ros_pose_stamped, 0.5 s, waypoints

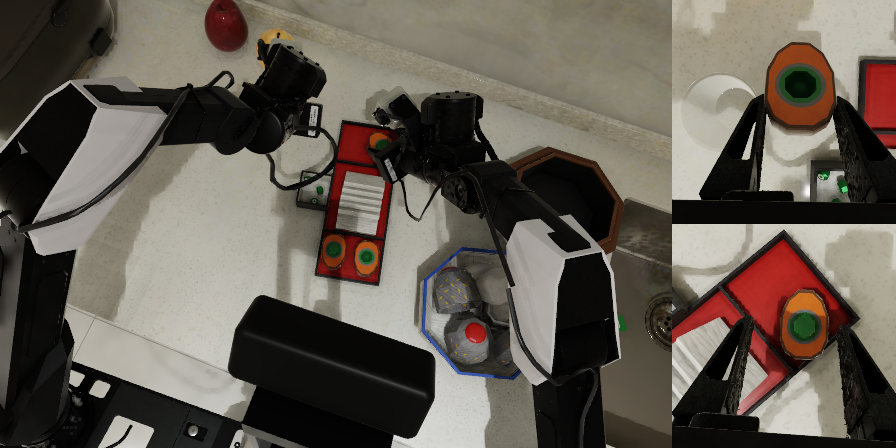R 506 26 74, 41 56 -72, 81 -59 0, 50. L 493 183 111, 59 10 -80, 16 -99 0, 40. Camera 156 0 781, 27 8 -96, 32 -95 1
right_pose: {position: {x: 0.5060, y: 0.0259, z: 0.0740}, orientation: {x: -0.826, y: -0.422, z: -0.333, w: 0.170}}
right_gripper: {position: 0.0504}
left_pose: {position: {x: 0.4931, y: 0.1829, z: 0.1110}, orientation: {x: -0.947, y: -0.077, z: -0.312, w: 0.026}}
left_gripper: {position: 0.0401}

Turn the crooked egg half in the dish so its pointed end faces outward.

right_pose: {position: {x: 0.5188, y: 0.0250, z: 0.0632}, orientation: {x: -0.815, y: -0.443, z: -0.326, w: 0.180}}
right_gripper: {position: 0.0514}
left_pose: {position: {x: 0.4937, y: 0.1853, z: 0.1108}, orientation: {x: -0.947, y: -0.076, z: -0.312, w: 0.026}}
left_gripper: {position: 0.0363}
